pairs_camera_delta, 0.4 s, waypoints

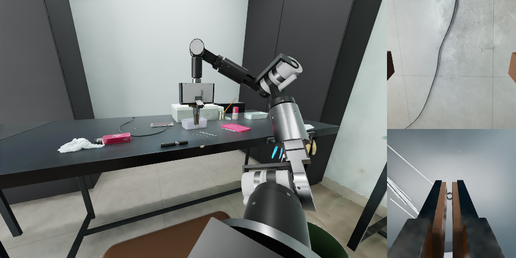R 13 -32 590, 0 96 29, -95 8 -29, 3. L -612 337 -105, -25 88 40, 94 13 31, 74. Base. Head -56 17. Camera 208, 0 -96 -29

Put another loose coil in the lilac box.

R: position x=-4 y=-10 z=+33 rotation rx=+0.0 ry=+19.4 rz=+9.8 grip=-2 | L: position x=+0 y=+0 z=+0 | base forward=+0 left=+0 turn_left=+0.0 | head pan=+0.1 tilt=+0.0
